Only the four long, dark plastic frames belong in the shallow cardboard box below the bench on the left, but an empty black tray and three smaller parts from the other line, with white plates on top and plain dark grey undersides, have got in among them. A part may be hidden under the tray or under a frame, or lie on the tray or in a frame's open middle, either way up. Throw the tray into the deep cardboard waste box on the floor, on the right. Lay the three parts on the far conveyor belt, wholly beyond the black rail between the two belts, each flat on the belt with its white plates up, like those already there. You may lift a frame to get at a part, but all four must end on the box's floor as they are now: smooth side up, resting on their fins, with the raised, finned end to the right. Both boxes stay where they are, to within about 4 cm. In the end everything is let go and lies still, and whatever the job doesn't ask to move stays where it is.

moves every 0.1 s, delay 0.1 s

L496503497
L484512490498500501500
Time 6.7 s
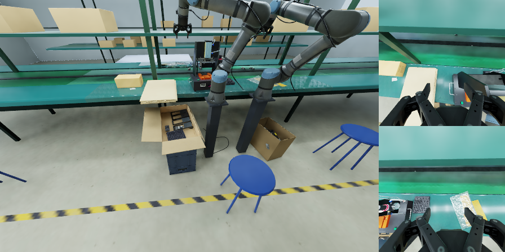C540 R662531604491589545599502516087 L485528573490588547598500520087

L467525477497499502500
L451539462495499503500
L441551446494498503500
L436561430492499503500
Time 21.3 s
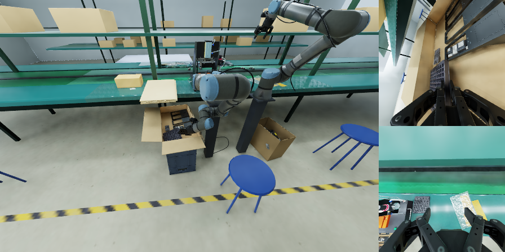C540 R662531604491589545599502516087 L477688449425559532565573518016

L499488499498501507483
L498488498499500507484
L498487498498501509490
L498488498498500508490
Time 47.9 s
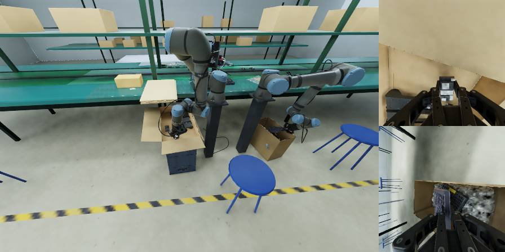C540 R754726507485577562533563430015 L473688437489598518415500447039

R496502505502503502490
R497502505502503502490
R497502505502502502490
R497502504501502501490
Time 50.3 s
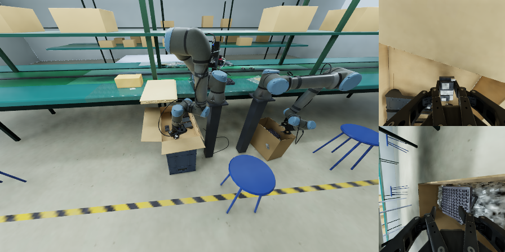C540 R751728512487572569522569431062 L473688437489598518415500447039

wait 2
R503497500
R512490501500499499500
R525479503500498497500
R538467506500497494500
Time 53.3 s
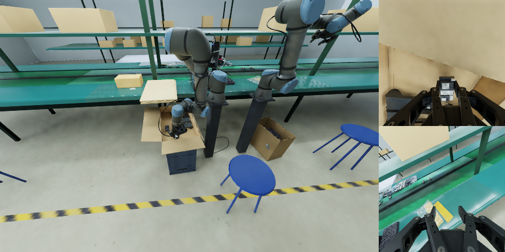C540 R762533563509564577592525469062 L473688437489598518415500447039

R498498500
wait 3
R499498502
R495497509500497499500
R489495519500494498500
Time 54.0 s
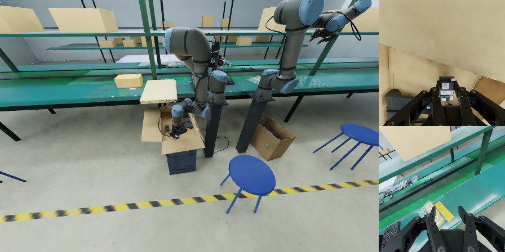C540 R761532563508564577592524470062 L473688437489598518415500447039

R482493530500490496500
R474491538500488496500
R466488546500485495500
R458486551501482495500
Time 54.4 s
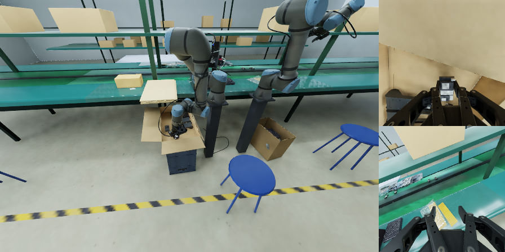C540 R754529574501564577596520482062 L473688437489598518415500447039

R449484555501479494500
R440482556502478493500
R430481556502476492500
R422480553503475492500
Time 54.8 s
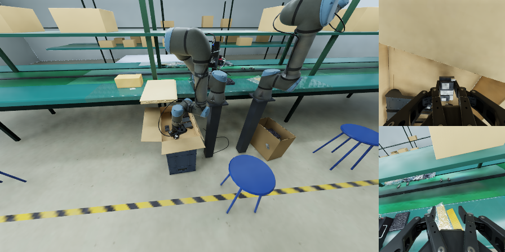C540 R734524594486563576599513508062 L473688437489598518415500447039

R414478549503473492500
R406477542504472493500
R400477534505471493500
R396477524506471494500
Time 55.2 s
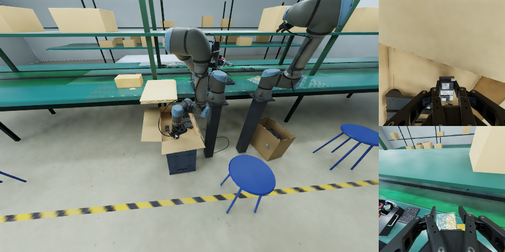C540 R702516612466562571591502542062 L473688437489598518415500447039

R393476515507471494500
R392475505508471495500
R393475495508471495500
R396475484508471496500
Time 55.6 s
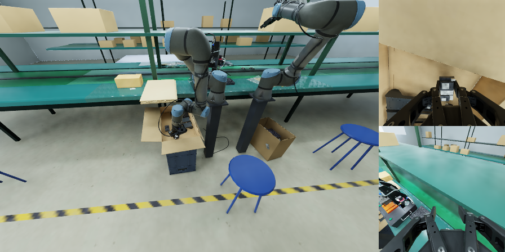C540 R662507617446560559569491572062 L473688437489598518415500447039

R402475475508472497500
R408477468508473498500
R415477462508474499500
R423478458508475499500
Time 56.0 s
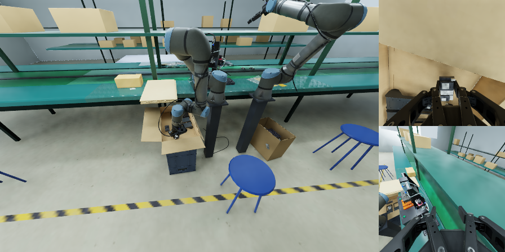C540 R626498607429557543539481590062 L473688437489598518415500447039

R432479455507477500500
R441482454506479500500
R451484455505481501500
R459485459505483501500
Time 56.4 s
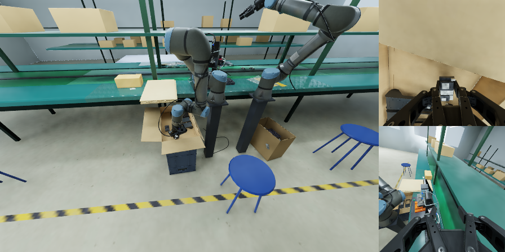C540 R602491591420554525512473596062 L473688437489598518415500447039

R468487464504486501500
R475490470504489501500
R483493478503492501500
R490495487502495501500
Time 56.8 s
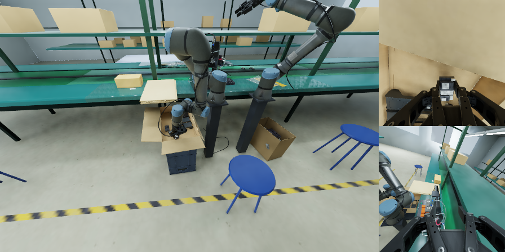C540 R590487578416552514495468595062 L473688437489598518415500447039

R496498494
R499499498
hold
hold
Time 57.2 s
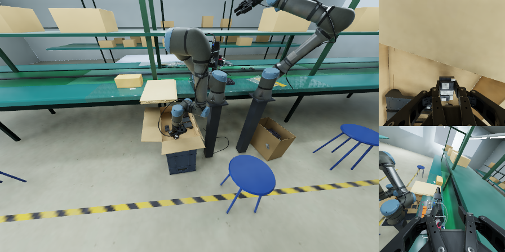C540 R588486576415551512493467594062 L473688437489598518415500447039

hold
L498498499
L492492496498503499490
L482482491496506499490
L470470488493510498490
L460458488491512498490
L450444492489514497490
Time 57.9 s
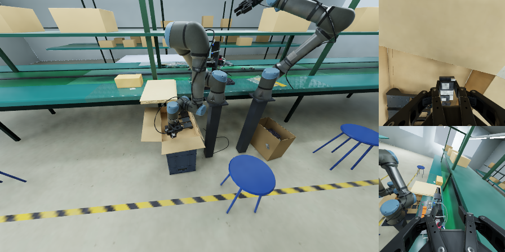C540 R588486576415551512493467594062 L465681434492599513411499454039

L442429497488516497490
L437413507487517498490
L436398518486518499490
L439384532485519500490
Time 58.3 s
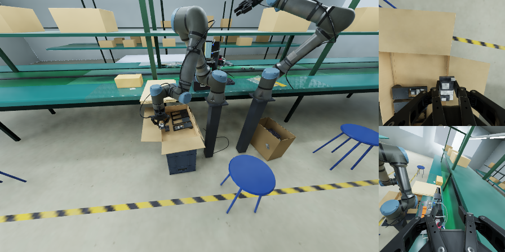C540 R588486576415551512493467594062 L444654435497600499404497474039

L446373545484519501490
L458365557484519502490
L472361566485518504490
L489362571486517505490
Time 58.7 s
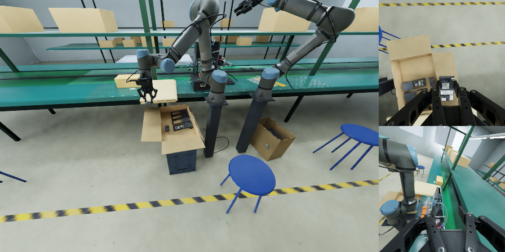C540 R588486576415551512493467594062 L426608452493598480400493499039

L505367572487516505490
L519376568488515505490
L529389561490513505490
L535405551492511506490
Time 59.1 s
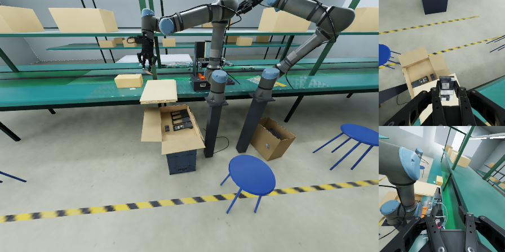C540 R588486576415551512493467594062 L428560477482593467403489521039

L535423540493509505490
L530444528495507504490
L519466516497504502490
L509485506
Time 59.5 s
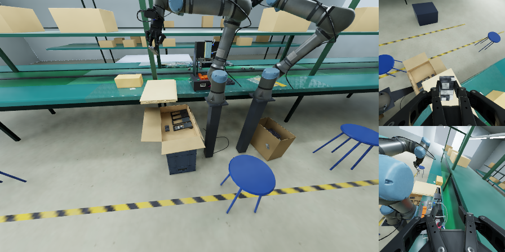C540 R588486576415551511493467594062 L439534491473589462406486532038

L502495501
hold
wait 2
L501498506500501501490
L504494523502504501490
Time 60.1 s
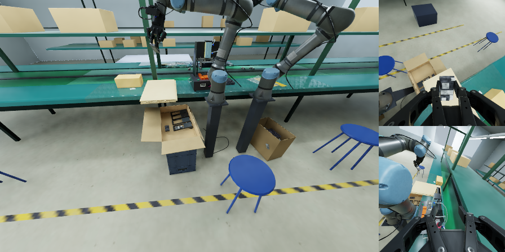C540 R588486576415551511493467594062 L441532493473588462407486533038

L509489547504509501490
L518483572506515500490
L530477591507519501490
L545472605509523500490
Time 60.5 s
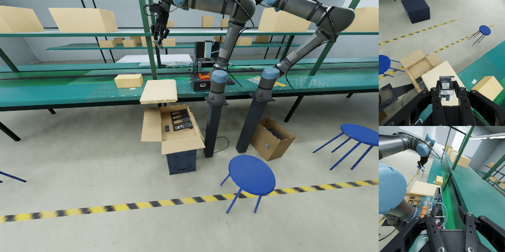C540 R588486576415551511493467594062 L445527511468590471412483544038

L562469611510526499490
L581467611510528498490
L600465605511529497490
L616464594511530495490
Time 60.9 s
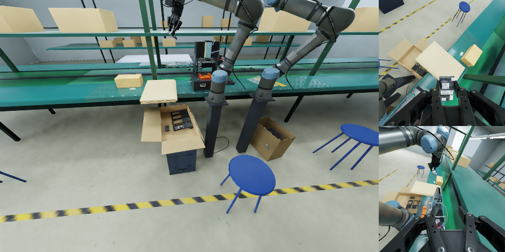C540 R588486576415551511493467594062 L469516552463593494431477568038

L628463577510531493490
L635464557509531493490
L635466536508529492490
L630469517507527492490
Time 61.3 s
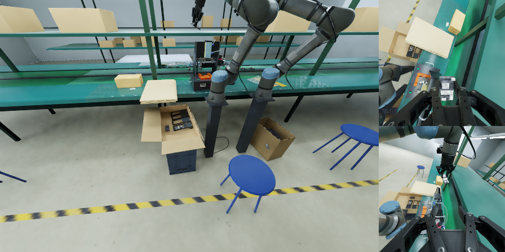C540 R588486576415551511493467594062 L516503579473595519460472587038

L618472502506525492490
L602475490505522493490
L582480484503518494490
L561485483502513495490
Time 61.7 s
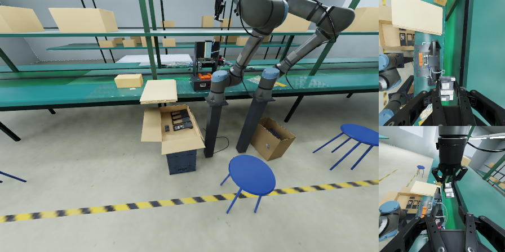C540 R588486576415551511493467594062 L558493579490595531485468593038

L537491488501508497490
L516496495501503498490
L504499499
hold
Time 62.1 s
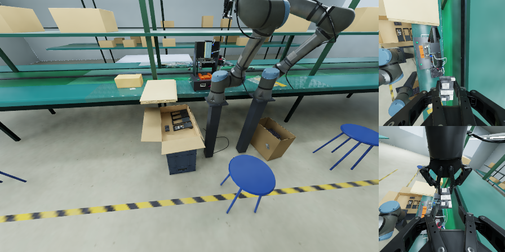C540 R588486576415551511493467594062 L571490576497594533493467594038

hold
hold
R494502500
R489504500
R485506500
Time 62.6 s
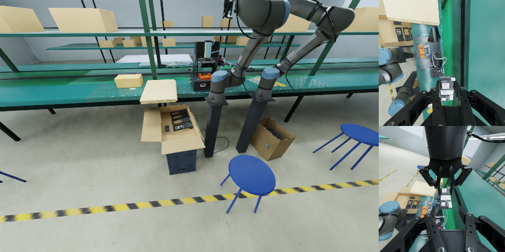C540 R587486576415551512493467594062 L571490576497594533493467594038

R485507500500499501500
R485507500
R486506500
R490504500
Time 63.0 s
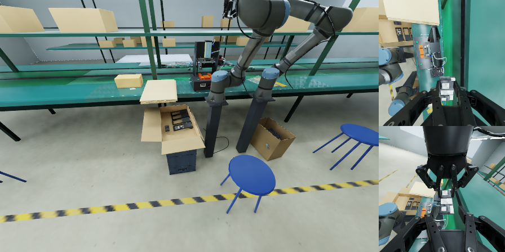C540 R582489576414550511492467594062 L571490576497594533493467594038

R492504500
R493504501
R495503500500500500460
R498501500500500500460
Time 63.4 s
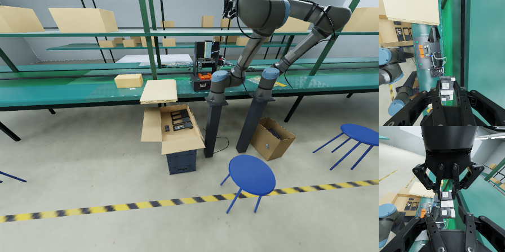C540 R579490576414550511492467594062 L571490576497594533492467594038

R500500500500500500460
R500499500500500500460
R500500499500500500461
R500500499500500500461
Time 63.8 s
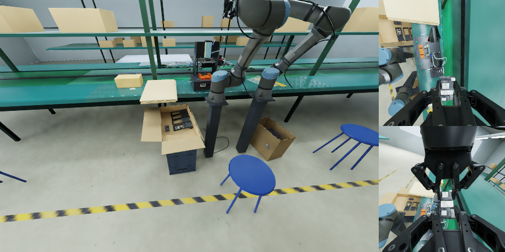C540 R579491576414550511492467594039 L571490576497594533492467594038

R500500500500500500461
hold
L500500500500500500523
L499500500500500500523
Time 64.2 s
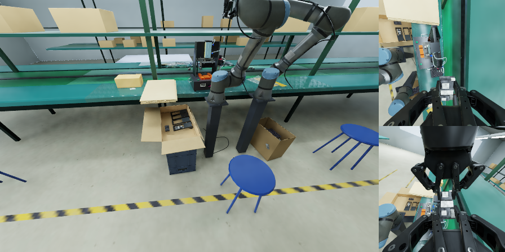C540 R579490576414550511492467594039 L571490576497594533492467594038

L499500500500500500523
L500500500500500500516
L501497499
L501494498
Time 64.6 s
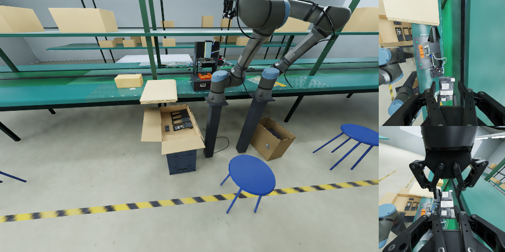C540 R579490576414550511492467594039 L571490576497594533492467594061

L500491497
L500493497
L499494498
L500495498
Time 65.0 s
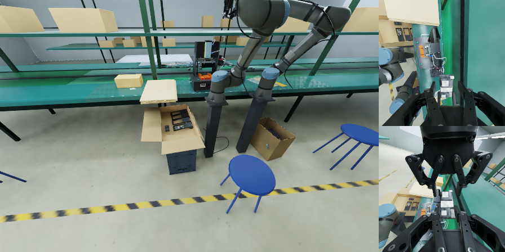C540 R579491576414550511492467594039 L571487575497594533492466594061

L500494498
L500495498
L500496499
L499496499
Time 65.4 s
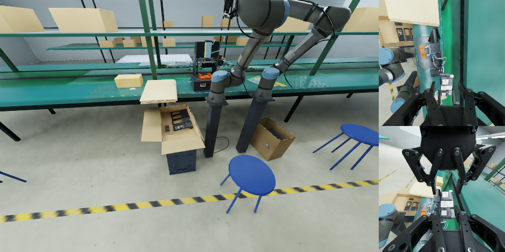C540 R579491576414551511492467594039 L571485574497594533492466594061

L500497499
L500497499
L500498499
L500497499
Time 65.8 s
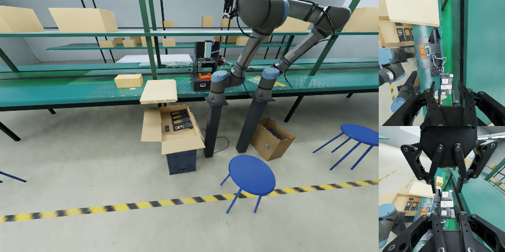C540 R579491576414551511492467594039 L571484573497594533492466594061

L500497499
L500497500
L500498500
L500498499
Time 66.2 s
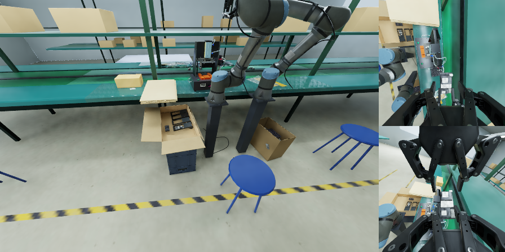C540 R579491576414550511492467594039 L571483573497594533492466594061

L500498499
L500497499
L499497499
L499497499
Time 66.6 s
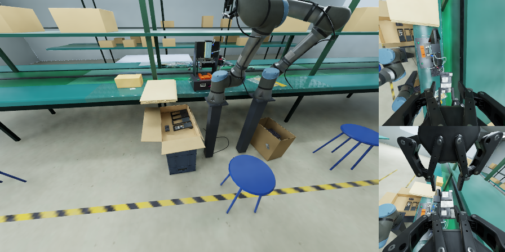C540 R579491576414550511492467594039 L571482573497594533492466594061

L499498500
hold
hold
hold
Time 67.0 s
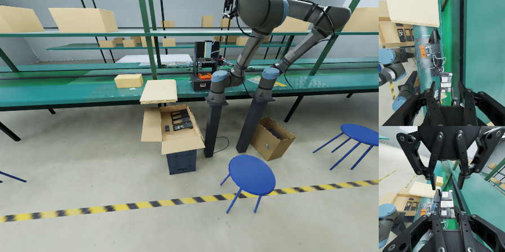C540 R579491576414550511492467594039 L571481573497594533492466594061

hold
R500503504499501501490
R503514515498503501490
R508531530496506502490
R516548545494509502490
R528562555493512504490
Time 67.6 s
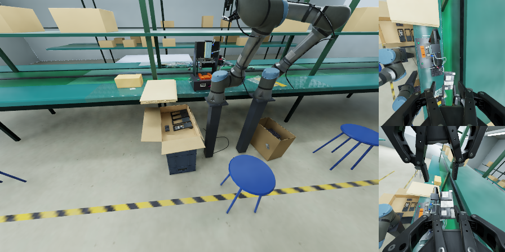C540 R581497583414549514498470595039 L571481573497594533492467594061

R543572560492514505490
R559580557491516506490
R573582549491517507490
R583582535491518509490
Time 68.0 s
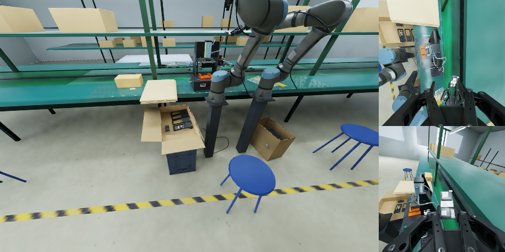C540 R598524605415546525517480596039 L571481573497594533492467594061

R588577519492518510490
R587570502493517510490
R580560488495516510490
R568549478496514509490
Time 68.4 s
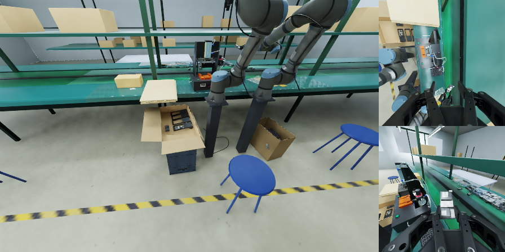C540 R629551611417538540540493591039 L571481573497594533492467594061

R554537475497512508490
R538526477498509506490
R522515484499506504490
R509507492
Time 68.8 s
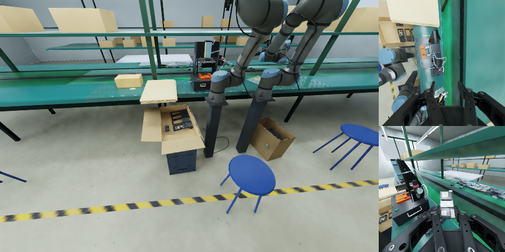C540 R648564603420532551554500584039 L571481573497594533492467594061

R502502497
hold
hold
hold
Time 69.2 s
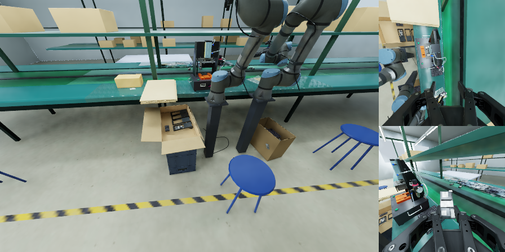C540 R650565602421532552555501584039 L571481573497594533492467594061

hold
R500500504
R503501517498502499490
R507504537496504498490
R510508556493507496490
R512512573491509496490
R514516587490511495490
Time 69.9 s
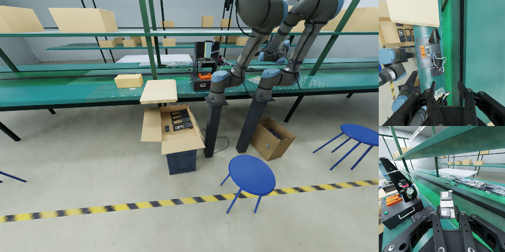C540 R652567616425537555560504580039 L571481573497594533492467594061

R515522600489513495490
R514529607489515494490
R512535613488517493490
R511541615489518493490
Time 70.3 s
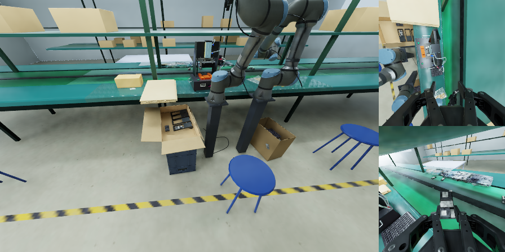C540 R658575653438550561573509567039 L571481573497594533492467594061

R508545615489519493490
R506550610491519493490
R502553604492519493490
R500555595494518494490
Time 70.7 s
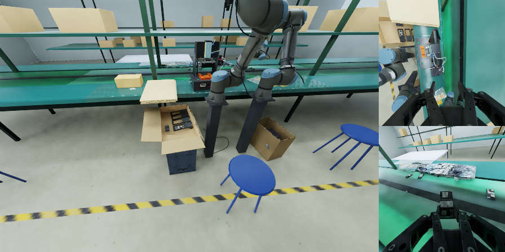C540 R661592695459563566588509547039 L571481573497594533492467594061

R498554586495518494490
R497552575496517494490
R495549563497516495490
R495544551498513496490
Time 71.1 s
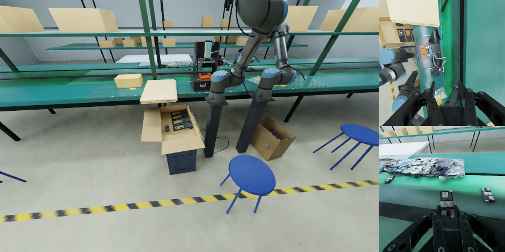C540 R660611726479569569597504525039 L571481573497594533492467594061

R495536539498511497490
R496527528499508497490
R497517516499505498490
R498509506
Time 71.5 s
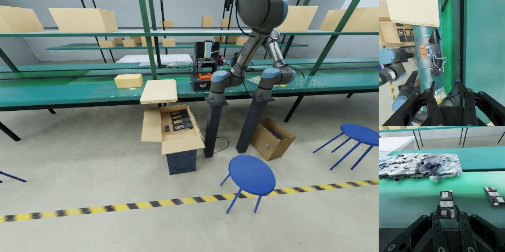C540 R659623740491571570599500512039 L571481573497594533492467594061

R499503501
R499502500
hold
hold
hold
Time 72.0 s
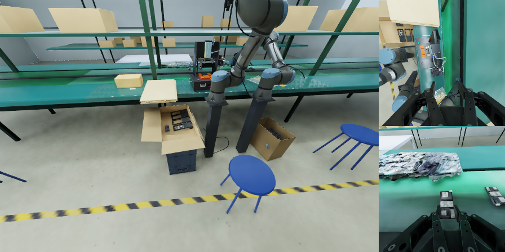C540 R658624741492571570599500511039 L571481573497594533492467594061

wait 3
R500505500
R500511500
R500514500
R501513500
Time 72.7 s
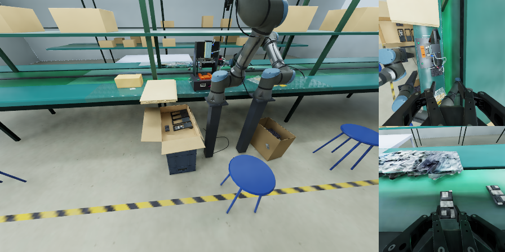C540 R658627741492571570599500511039 L571481573497594533492467594061

R501508500
R500505500
R500504500
R500505500
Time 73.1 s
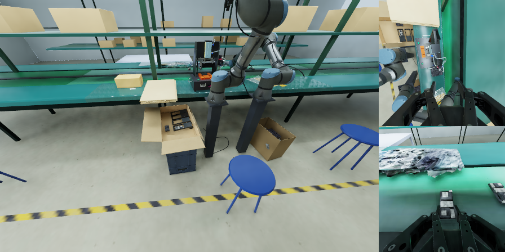C540 R658630741492571570599500511039 L571481573497594533492467594061

R500505500
R500503500501500500523
R500501500501500500523
R500500500500500500523
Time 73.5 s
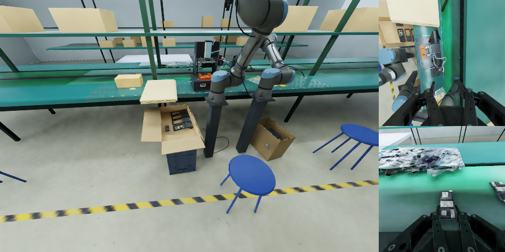C540 R658631741492571570599500511042 L571481573497594533492467594061

R501501500499500500518
R501496498
R501490497
R501487496
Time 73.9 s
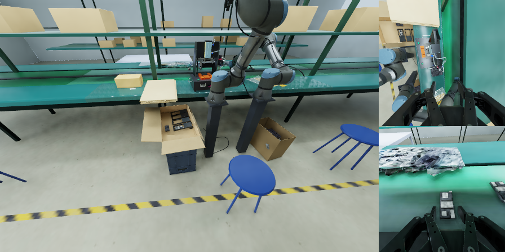C540 R658631740492571570599500511062 L571481573497594533492467594061

R501486496
R501486496
R501486496
R501486496
